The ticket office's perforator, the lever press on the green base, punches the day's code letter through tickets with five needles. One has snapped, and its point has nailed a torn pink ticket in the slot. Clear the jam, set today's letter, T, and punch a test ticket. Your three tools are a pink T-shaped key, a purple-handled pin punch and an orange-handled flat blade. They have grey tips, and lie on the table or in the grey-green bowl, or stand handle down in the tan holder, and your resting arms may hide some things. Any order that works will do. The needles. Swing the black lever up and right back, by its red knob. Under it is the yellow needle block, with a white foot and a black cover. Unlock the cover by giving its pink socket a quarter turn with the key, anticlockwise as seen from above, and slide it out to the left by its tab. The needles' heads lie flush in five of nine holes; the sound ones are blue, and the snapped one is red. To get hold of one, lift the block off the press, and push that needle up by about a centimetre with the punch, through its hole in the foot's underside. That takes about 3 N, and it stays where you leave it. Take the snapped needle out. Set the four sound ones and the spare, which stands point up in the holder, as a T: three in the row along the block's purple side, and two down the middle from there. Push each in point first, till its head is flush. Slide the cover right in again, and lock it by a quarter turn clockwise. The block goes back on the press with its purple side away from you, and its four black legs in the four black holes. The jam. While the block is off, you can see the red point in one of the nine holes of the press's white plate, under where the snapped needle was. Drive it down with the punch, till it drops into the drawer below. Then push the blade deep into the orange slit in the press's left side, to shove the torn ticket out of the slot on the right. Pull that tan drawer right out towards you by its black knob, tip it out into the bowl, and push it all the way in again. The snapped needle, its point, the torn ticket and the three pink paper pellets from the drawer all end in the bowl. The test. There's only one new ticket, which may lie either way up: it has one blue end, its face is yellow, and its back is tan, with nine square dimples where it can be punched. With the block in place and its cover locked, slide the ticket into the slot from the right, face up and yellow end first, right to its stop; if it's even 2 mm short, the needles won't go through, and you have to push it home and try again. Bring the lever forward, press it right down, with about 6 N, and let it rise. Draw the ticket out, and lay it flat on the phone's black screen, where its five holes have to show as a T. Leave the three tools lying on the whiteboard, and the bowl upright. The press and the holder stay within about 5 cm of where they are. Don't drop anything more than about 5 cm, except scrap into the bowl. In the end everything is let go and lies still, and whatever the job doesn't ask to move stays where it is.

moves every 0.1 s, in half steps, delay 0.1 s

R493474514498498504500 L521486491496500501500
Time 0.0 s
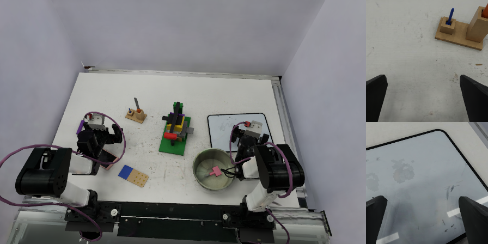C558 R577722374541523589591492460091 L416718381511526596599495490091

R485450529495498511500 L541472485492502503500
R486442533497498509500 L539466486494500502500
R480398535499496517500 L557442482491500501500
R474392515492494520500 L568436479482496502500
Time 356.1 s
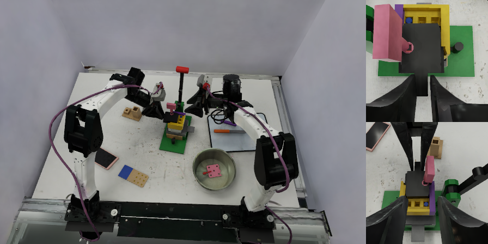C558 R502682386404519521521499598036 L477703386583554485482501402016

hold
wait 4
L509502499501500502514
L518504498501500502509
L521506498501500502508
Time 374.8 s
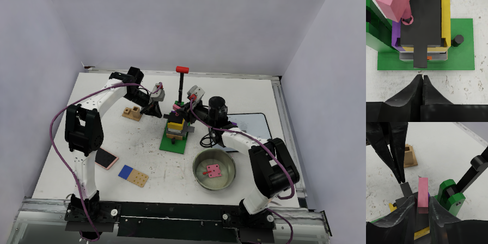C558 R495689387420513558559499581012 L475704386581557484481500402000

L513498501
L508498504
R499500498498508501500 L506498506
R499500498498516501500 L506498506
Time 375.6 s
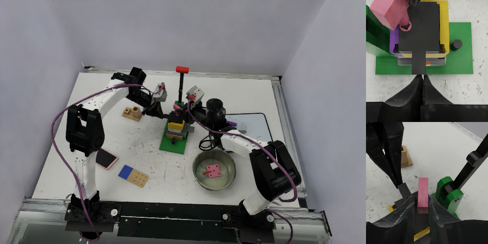C558 R495688387429514569570500572012 L477704385581557484481499402000

R504500502501552502500 L502498503
R504500502501554504500 L503498505
R507500503501554504500 L502498503
R507500503501554504500 L504498502
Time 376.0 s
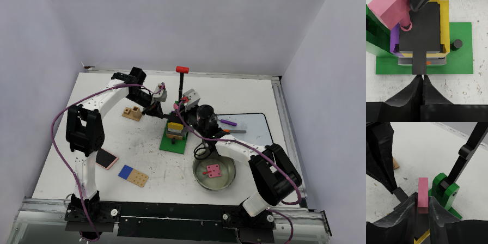C558 R494688386444515582582499557012 L476704386581557484481499402000

R507500503502554503500
R508500504502556503500
R507500507501544502500
R507502510501530502500
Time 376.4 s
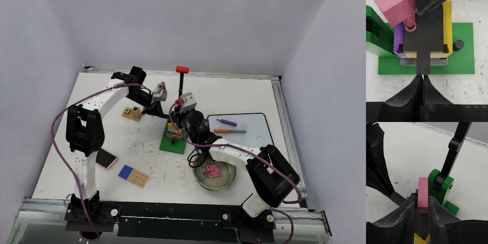C558 R494688385463514592593499537012 L477703386581557484481500402000

R507502510501518502500
R504502509503512501500
R503502508502510499500
R501502509503510498500
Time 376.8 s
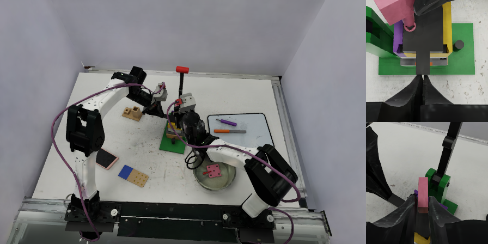C558 R495688385469514594595501531012 L477703386581557484481501402000

R503500508503508498500
R503500508502506499500
R501500504
R498498504
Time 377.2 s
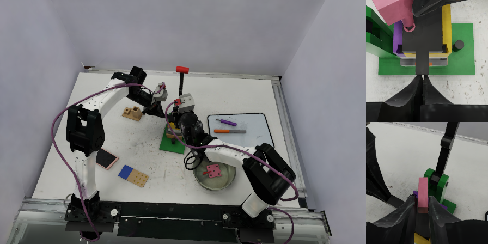C558 R494689385473514595596500527012 L477703386581557484481500402000

hold
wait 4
R497498499500508500500 L484500501
R497500499500518500500 L471498503
R494502499500534500500 L461486506498498494530
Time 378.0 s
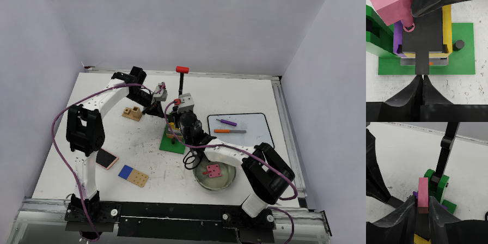C558 R494688386475513596597500525012 L476704386581557484481500402000

R502504499498548501500 L458474509498498489530
R504502499498554504500 L444452520499492484526
R506502498497552507500 L433436530500488481500
R508502497498544508500 L439440523501490483500
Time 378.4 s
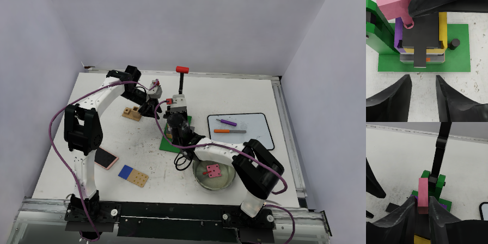C558 R492689386494513599600496506012 L472700387584551484483498402030

R507502496498538508500 L443440518499492484500
R504504495498532508500 L452448510497494485500
R503504493497528507500 L456454510497494488500
R503504493498524508500 L457464507495494489500
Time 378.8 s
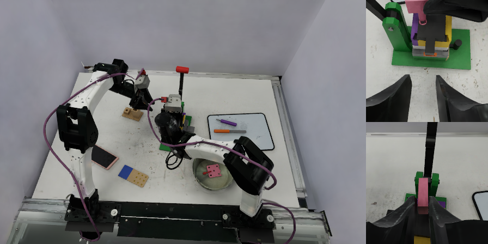C558 R492688386513513598599497487012 L466690391590543489488500401030

R501504494498518508500 L461472506497494492500
R501504494498512508500 L469482504497496495500
R498504494499524506500 L477492501
R498504494499536506500 L481498500
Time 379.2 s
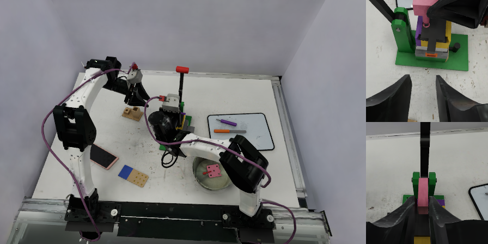C558 R492688386523513596597498477012 L462685392592537490490498401030

R498504494499548506500 L483502499
R503504493500552507500 L482502502
R505506489501538509500 L483502504
R511510483502522511500 L483504504
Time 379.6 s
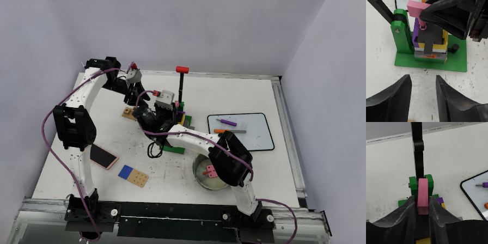C558 R491687388546513588589494455012 L462685392593537490490498401030

R513510480503504512500 L488504503
R510510479502490511500 L494504502
R503508483501476509500 L498504501
R498498487500466507500
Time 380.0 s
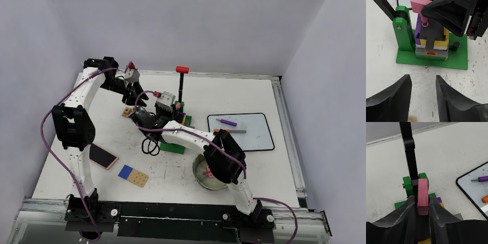C558 R492689387548512587588499452012 L460685392593537491491499400030

R493492493498456504500
R492494498496452501500
R493492500495460496500
R493488500495470496500
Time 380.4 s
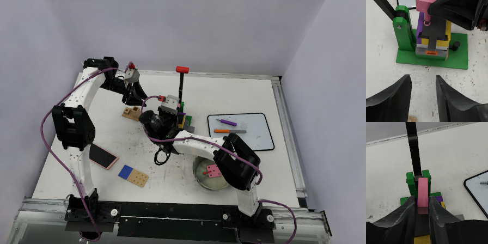C558 R493689385534513593594502465012 L460685392592537491491499400030

R494484499496480498500
R496482498498486501500
R498484497498488504500
R499484496500490507500
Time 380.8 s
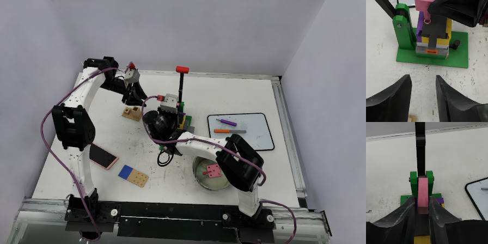C558 R492688386528513595596497472012 L460685392592538491491499400030

R499484496500492507500
R499484496500492507500
R499484496500492507500
R499484496500492507500
R502484496500492507500
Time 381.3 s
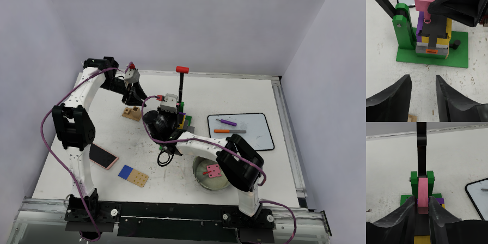C558 R492688386527514595596496473012 L460685392592538491491499400030

R502486496503496508500
R501492497502498506500
hold
R497504499
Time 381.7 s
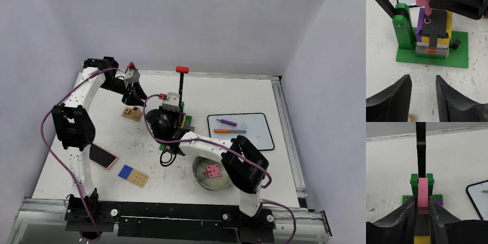C558 R493686385525514596597499475012 L460685392592538491491499400030

R497504499
R497504499
hold
hold
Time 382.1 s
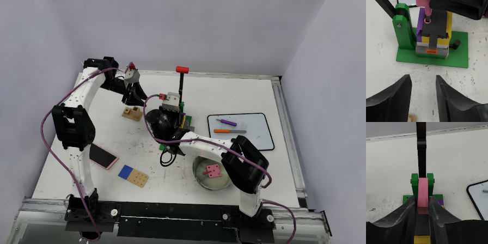C558 R492686385524514596597499475012 L460685392592538491491499400030

hold
hold
R497502499500500500490
hold
